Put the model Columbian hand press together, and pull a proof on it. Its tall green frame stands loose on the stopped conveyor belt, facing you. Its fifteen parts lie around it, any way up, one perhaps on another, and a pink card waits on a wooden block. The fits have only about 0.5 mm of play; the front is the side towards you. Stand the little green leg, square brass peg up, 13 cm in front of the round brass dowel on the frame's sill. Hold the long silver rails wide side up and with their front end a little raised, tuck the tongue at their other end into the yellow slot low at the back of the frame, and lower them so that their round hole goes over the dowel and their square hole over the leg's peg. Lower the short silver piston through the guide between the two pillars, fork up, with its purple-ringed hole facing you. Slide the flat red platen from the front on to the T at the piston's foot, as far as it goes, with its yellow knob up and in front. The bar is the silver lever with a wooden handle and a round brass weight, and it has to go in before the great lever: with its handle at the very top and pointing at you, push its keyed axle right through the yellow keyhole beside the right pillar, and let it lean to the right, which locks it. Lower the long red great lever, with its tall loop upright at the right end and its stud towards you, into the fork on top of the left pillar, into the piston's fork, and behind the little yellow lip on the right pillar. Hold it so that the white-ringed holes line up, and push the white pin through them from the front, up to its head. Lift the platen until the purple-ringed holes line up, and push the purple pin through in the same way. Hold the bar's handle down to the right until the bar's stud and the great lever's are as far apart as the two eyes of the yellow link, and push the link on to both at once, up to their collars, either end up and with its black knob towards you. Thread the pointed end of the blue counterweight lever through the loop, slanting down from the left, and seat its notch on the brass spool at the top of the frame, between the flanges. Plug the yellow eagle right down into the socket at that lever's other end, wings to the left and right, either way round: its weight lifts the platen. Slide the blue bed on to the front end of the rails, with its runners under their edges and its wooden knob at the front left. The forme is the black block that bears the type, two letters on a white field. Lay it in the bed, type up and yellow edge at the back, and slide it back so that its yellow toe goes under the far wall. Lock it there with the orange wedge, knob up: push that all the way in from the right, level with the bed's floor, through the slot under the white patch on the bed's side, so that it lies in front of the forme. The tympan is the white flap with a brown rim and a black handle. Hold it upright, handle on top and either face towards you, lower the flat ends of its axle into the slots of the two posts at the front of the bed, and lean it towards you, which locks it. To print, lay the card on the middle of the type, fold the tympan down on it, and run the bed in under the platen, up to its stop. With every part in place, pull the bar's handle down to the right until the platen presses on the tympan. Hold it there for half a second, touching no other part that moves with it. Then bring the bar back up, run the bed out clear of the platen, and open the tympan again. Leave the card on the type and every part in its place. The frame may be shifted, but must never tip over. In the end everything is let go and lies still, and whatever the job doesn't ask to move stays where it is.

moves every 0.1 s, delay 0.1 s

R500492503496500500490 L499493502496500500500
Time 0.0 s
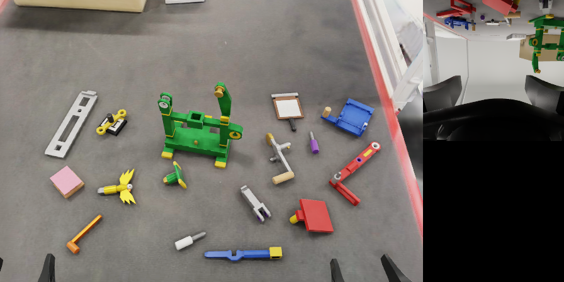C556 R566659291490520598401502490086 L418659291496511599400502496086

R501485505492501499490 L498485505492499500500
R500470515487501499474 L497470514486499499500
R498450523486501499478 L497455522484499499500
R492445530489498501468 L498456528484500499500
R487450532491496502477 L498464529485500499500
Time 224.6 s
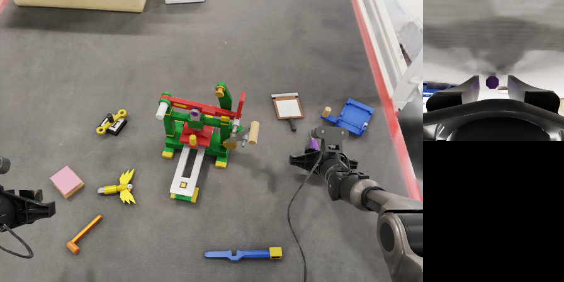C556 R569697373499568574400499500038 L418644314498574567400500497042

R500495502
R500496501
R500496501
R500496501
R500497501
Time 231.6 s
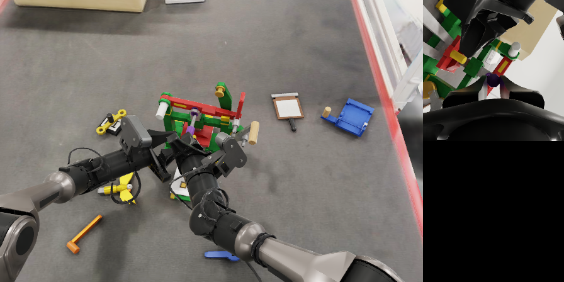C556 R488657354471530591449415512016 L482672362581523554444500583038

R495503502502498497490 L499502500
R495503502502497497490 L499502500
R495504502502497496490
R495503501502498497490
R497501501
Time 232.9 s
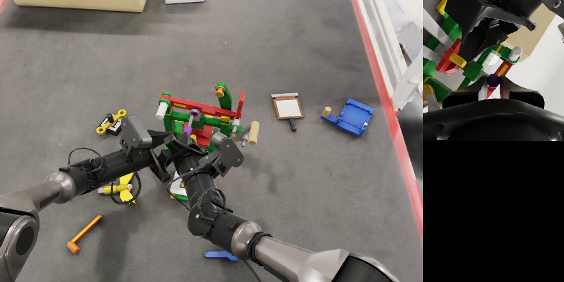C556 R486658355470529591447416510016 L482672362581523554444499583038

L500511501
L501509501
L501505502
L501502502
L500500502
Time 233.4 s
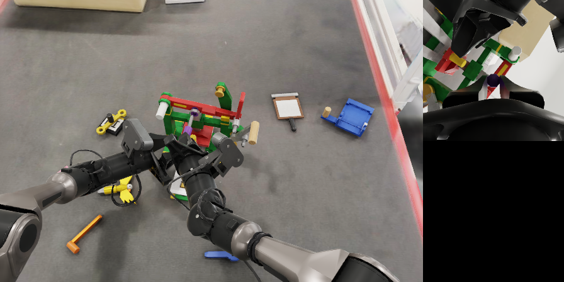C556 R486658355471529591447416510016 L482675362581525553445500583038

hold
hold
L501499501
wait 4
L506498503
L511497506
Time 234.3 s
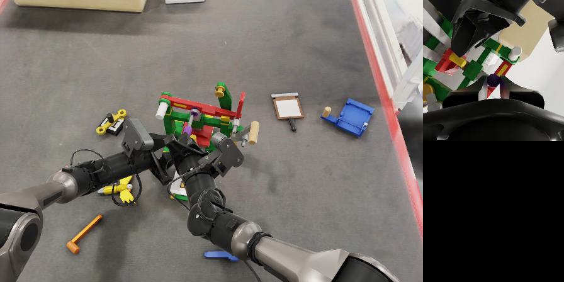C556 R486658355471529591446416510016 L482676362581525553445500584038

L513499509
L514502508
L510505508497498500500
L507505507497497500500
L505505507497498501500
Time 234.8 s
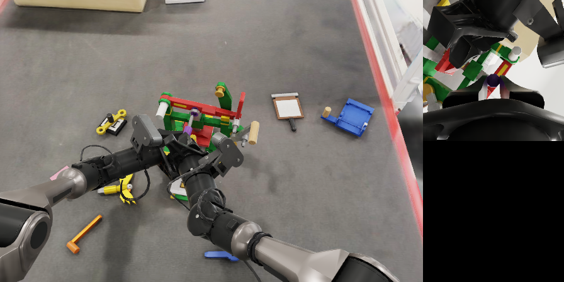C556 R486658355471529591446416510016 L488675365582523552446499584038

L505505506
L505505506
L506506505
L504505504
L502503503
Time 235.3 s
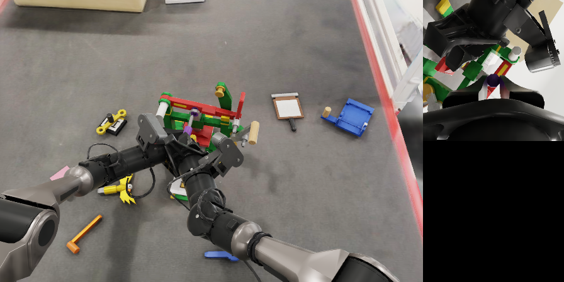C556 R486658355471529591446416510016 L490677367582524552446500584038

L500501502
hold
hold
L499500501499499500462
L499500501500499500462
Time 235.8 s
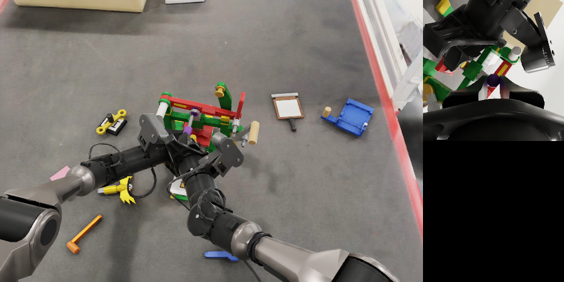C556 R486658355471529591446416510016 L490678367581525552446500584022

L500499501500499500478
L500499500500499500486
L500499500500500500486
L500500500500500500486
hold
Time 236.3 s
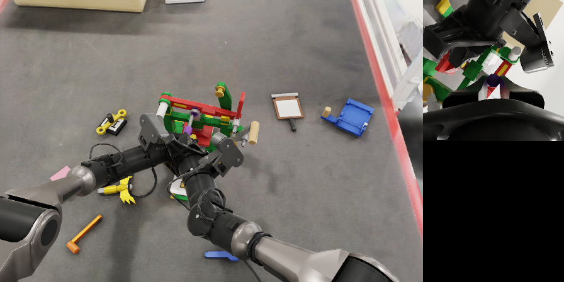C556 R486658355471529591446416510016 L490678367581525553445501584015

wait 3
L501490500503501499490
L503480500505502498490
L503483500504502499490
L502486500503502500490
L501489500502501500490
L500492500500500499490
L500492500
L501491500
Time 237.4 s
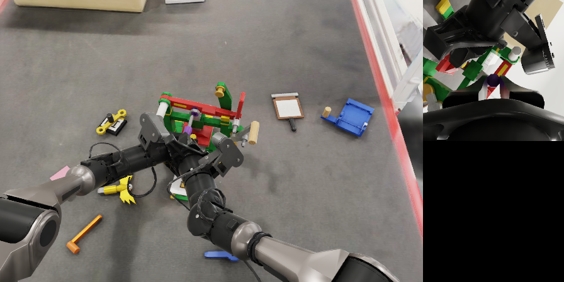C556 R486658355471529591446416510016 L490678367581526553445501584015

L501491500
L501491500
L501491500
L501491500
L501492500
L501492500
L500494500
L500496500
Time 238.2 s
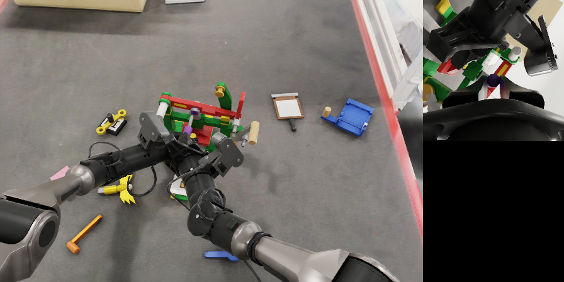C556 R486658355471529591446416510016 L490676367581526553445501583015

L501497500
L501498500
L501498500
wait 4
L500499499
L499498500
hold
hold
hold
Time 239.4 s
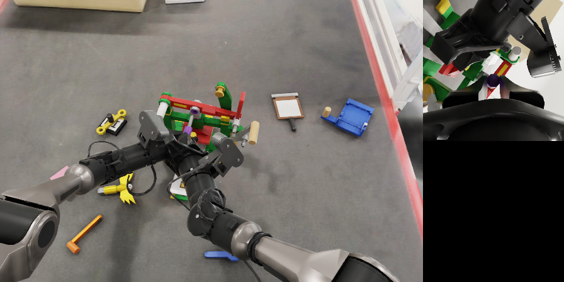C556 R486658355471529591446416510016 L490675367581525553445501584015

hold
R503501504
R506501506
R507501508499501499490
R507502508
R506502508
R505504508
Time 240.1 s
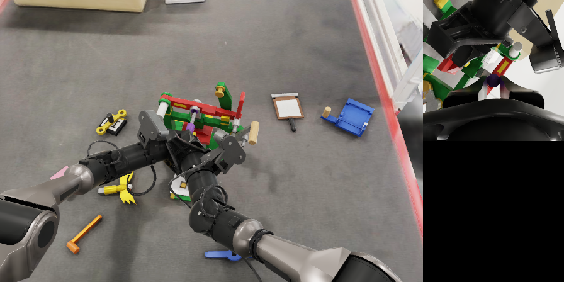C556 R488657357472529592446416509016 L490675367581525553446501584015

R501504507
R497504505499499500490
R497505503
R498507501
R499507501
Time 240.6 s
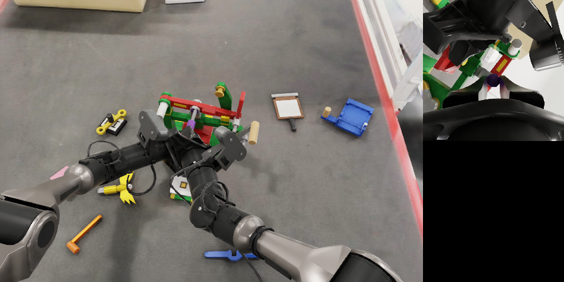C556 R488656358472528592447416509016 L490675367581525553446501584015

R499506501
R499506501
R499506501
R499505501
R500503501
R501501501
hold
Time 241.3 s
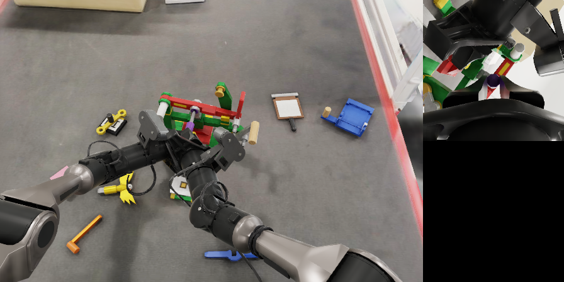C556 R488658358471530591446416510016 L490675367581525553446501584015

hold
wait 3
R500502502
R501505503499500500490
R501505503
R500503503
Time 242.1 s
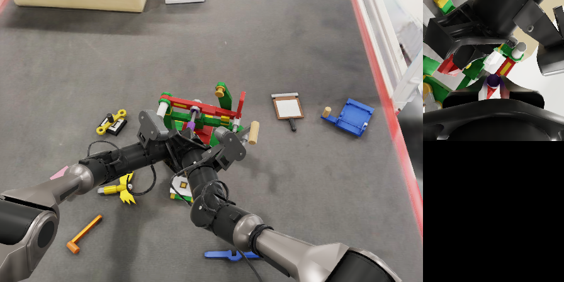C556 R488658359471530591446416510016 L490675367581525553446501584015

R500502504
R500502506
R501502507
R502503508
R502503508
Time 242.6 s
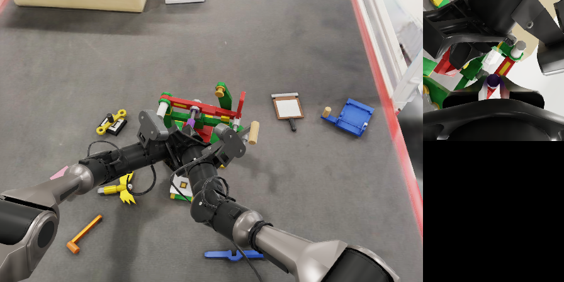C556 R488658361471529591447416510016 L490675367581525553446501584015

R501503508
R502502508
R502502509
R502502509
R502503508
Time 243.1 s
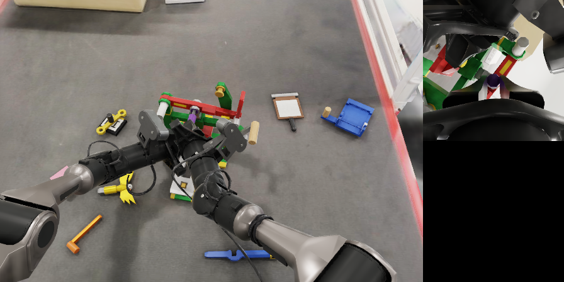C556 R489658364471530591447416511016 L490675367581525553445501584015

R502503508
R502501507
R501499507500499499490
R500499504
R500499502
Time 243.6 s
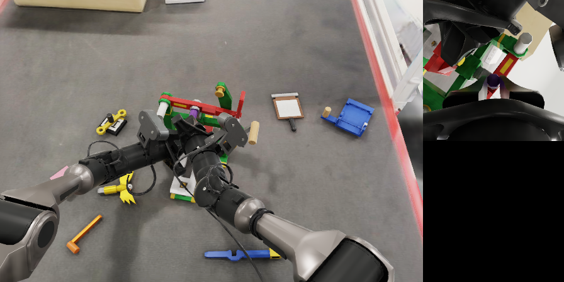C556 R489658367471530591447416510016 L490675367581525553445501584015

hold
hold
L500503501500499501490
L500506502
L500507502500500502490
L500503503
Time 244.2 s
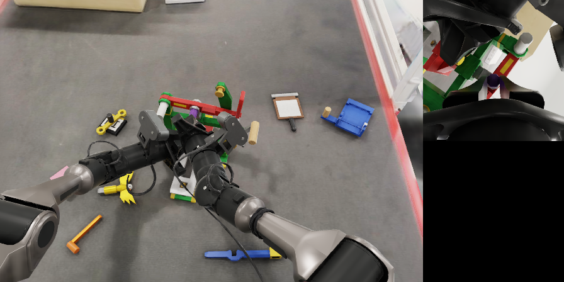C556 R489658367470530591446416510016 L490675367581525552446501584015

L500498503500499499490
L500498503
L500499503
L500499503
L500499503
L500499503
L500499503
L500499503
L500499502
hold
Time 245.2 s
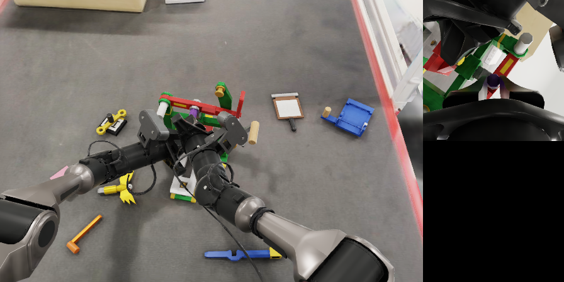C556 R489658367470530591446416510016 L490675368581525553446501584015

hold
R500499500500500500514 L497512499497499503514
L493524497494499505511
R501501499500500500508 L493523496495499505511
R501504498 L493524495494499505500
R500504497499500501513 L492518492496500505500
R499503496499500500514 L490512489496500504500
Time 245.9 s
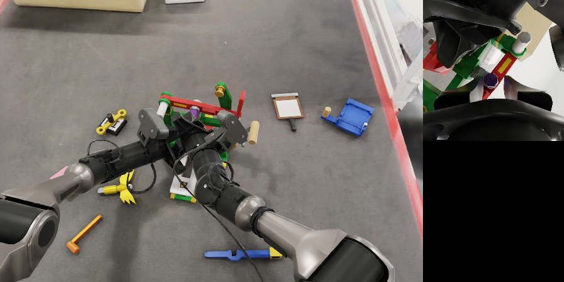C556 R489657368470530591446416510031 L490675368581524553445500584027

R499504496499500500507 L481512483496500504500
R499504496 L475513477495500504500
R502499486 L469517482493495505500
R505495476501500499500 L466520489490489506500
R511491472500499499500 L469522494488485508500
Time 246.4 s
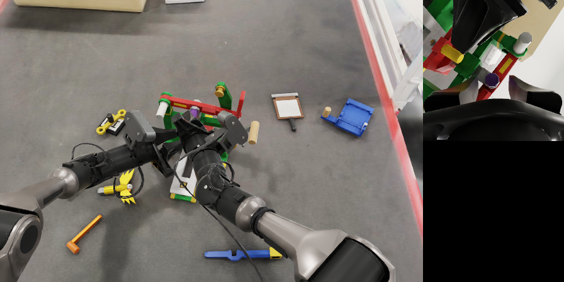C556 R490658366470531590445417510041 L481671365578526557441500581028

R516485474501497499500 L471525496486481509500
R521476483502493496500 L470527495485481509505
R526472490502490494500 L470529493485481508505
R526475495501490493500 L475529491486485507500
R530479494501489490500 L475531489485486507500
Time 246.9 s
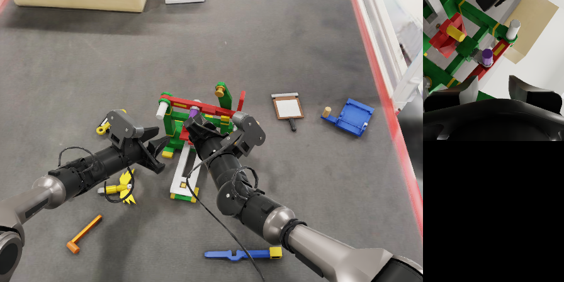C556 R497649360464530588442419504041 L471671366562536570424502565032

R532483491500489488500 L473532487485486507500
R531488490499490488500 L474532486485486507500
R533493487499492487500 L470532494486485507500
R536497484498493486500 L466533502486484508500
R535501484497494487500 L466533505487485508500
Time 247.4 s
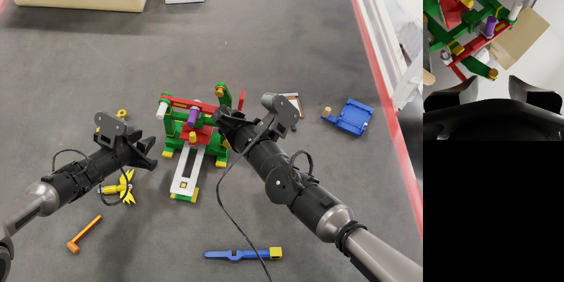C556 R510639357456535583430429493041 L461673366545545577412505548032

R536505483496495487500 L465530512488485509500
R537508482495496486500 L465531518489485509500
R536511481494497486500 L464533520489485510500
R536515480492498487500 L464532518488485509500
R537517479491500488500 L464530517488486509500
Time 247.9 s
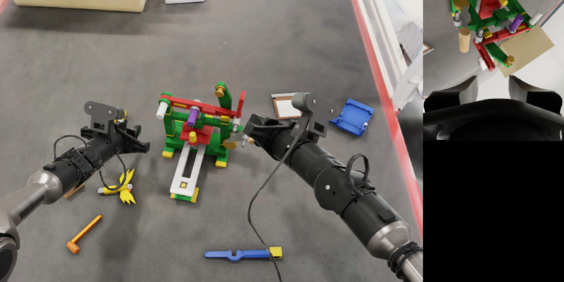C556 R526636349458546578416447487041 L451675375526552581404504528032

R536519480491500489500 L465528516488486508500
R535520480491501490500 L466527514488486507500
R534521479491502490500 L466527512488485506500
R533522479491502490500 L467526510488485505500
R533522478491502490500 L469527507487486505500
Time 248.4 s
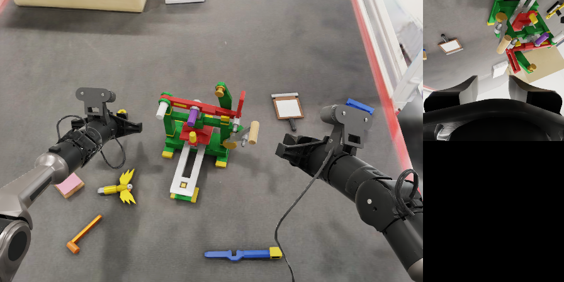C556 R544638338469561574407466489041 L440677386506559580400504505032

R532522477490503490500 L471529505486487504500
R532522476490503490500 L473530503486487503500
R520520484492503495500 L478527499488492505500
R520520484492503496500 L483523494491496507500
R522519481491504494500 L487519492493499508500
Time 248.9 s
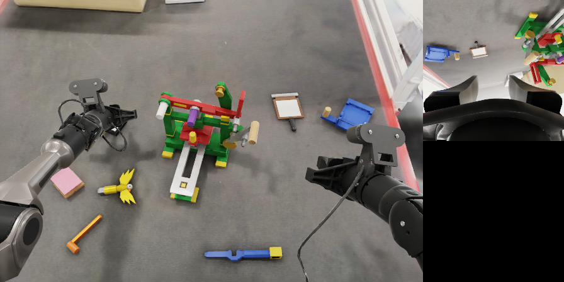C556 R556640329481569570402480493041 L434681390498566575401509489032

R526520478491504493500 L488517492494500508500
R521519482492504495500 L489517492494501508500
R516519485492504497500 L489517492494501508500
R512518488492503498500 L490515493495501507500
R510518490492503498500 L492511494496501506500
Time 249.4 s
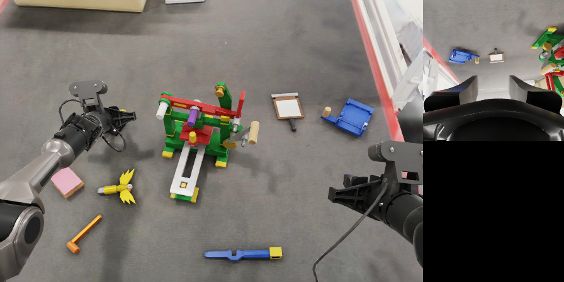C556 R567640319494573568400493498041 L433683390495568573401506488032

R508519492492503499500 L495507496497501504500
R505519494492502500500 L497504497
R503520496493502502500 L499502499
R502519498493502502500
R501519499493502502500
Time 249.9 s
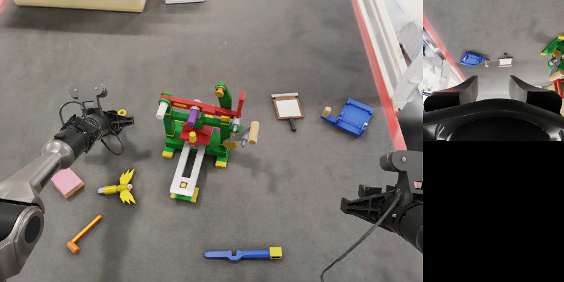C556 R572640315500575566400499501041 L431685388493570571401502489032

R501519499493502502500
R501518499493502502500
R498518501494501503500
R496519503494501504500
R495519504494500504500
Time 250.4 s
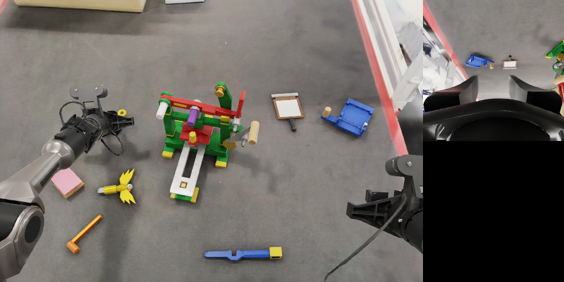C556 R574640312503576565400502503041 L431686388493570571401501489032

R494519504494500504500
R494519505494500504500
R493519505494500505500
R493517505495500504500
R495512504496500503500
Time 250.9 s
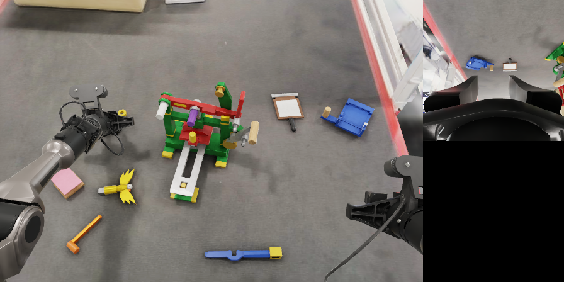C556 R574642312503578563400501503041 L431686388493570571401501489032

R497506503
R498501503
R498499502
hold
hold
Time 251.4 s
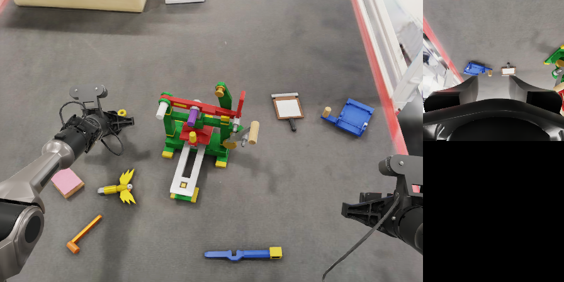C556 R573645313501580560400499503041 L431686388493570571401501489032

hold
hold
L501501504501500499500
L503502507502501498500
L502506511
L501507513
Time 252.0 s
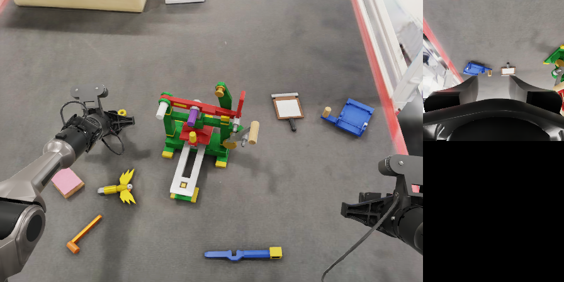C556 R573645313501580560400499503041 L431687389493570571401502489032

L501506513503501499500
L500504511
L500503510502501500500
L499502509
L498502508501500501500
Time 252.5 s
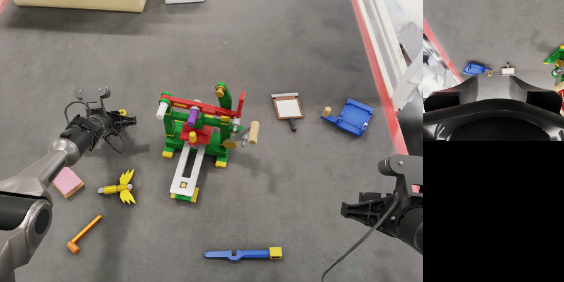C556 R573645313501580560400499503041 L431691393494570571401502489032

L498502506
L498501505
L498499503
L498497502
L498496501
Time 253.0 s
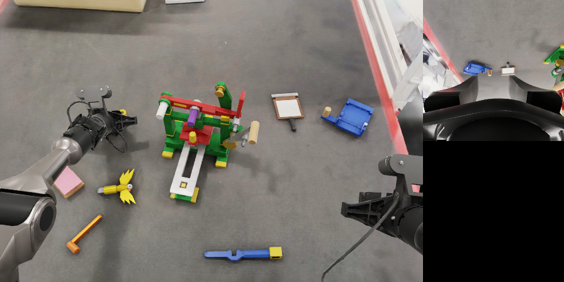C556 R573645313501580561400499503041 L431693395494570571401502489032

L498496501
L499496501
L499497501
L499497501
L500497500
L500497500
L500498500
L501498500
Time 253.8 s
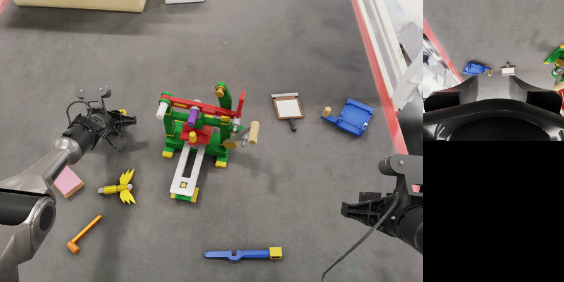C556 R573645313501580561400499503041 L430693395493570571401501489032

L501498500
hold
hold
hold
hold
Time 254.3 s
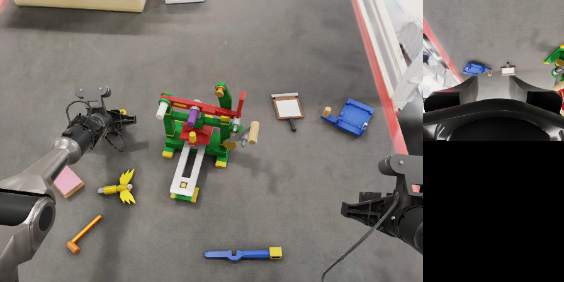C556 R573645313501580561400499503041 L430692395493570571401501489032

hold
L501500500500500501468
L500500500500500501468
L500500500500500500483
L500501500499500500487
L500501500499500500487
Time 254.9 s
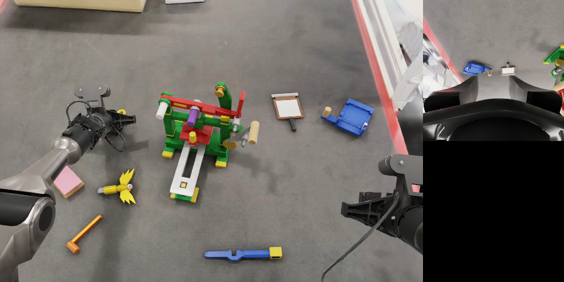C556 R573645313501580561400499503041 L430692395493570571401501489014

L501500500500500500487
hold
hold
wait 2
R493495507499500505500 L498491501
R485491514498500509500 L497483501
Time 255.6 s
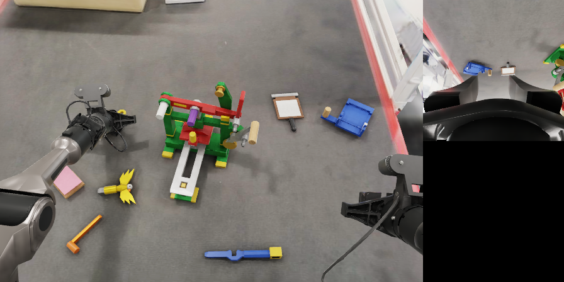C556 R573644314501580561400499503041 L430692395493570571401501489014

R475489521496500513500 L500475501501501501490
R469490524494500515500 L504470500502503501490
R466490526493500516500 L506469500503504502490
R465491525493500517500 L506476499503505504490
R463492524493499517500 L506482499504506505490
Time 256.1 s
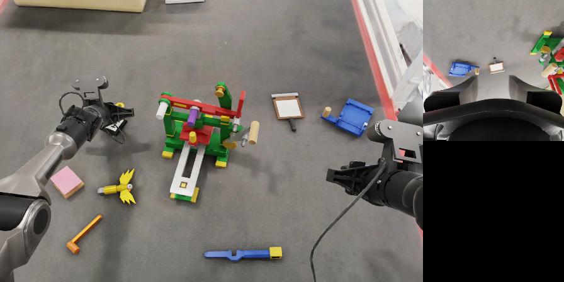C556 R563640326486582556402480505041 L430683395493569572400499491014

R462492522493499517500 L508486498504507506490
R462493520492499516500 L509489498503508506490
R461494519492499516500 L511489499504509506490
R460494519492498516500 L511488499505509506490
R460497518492498515500 L513484498506511507490
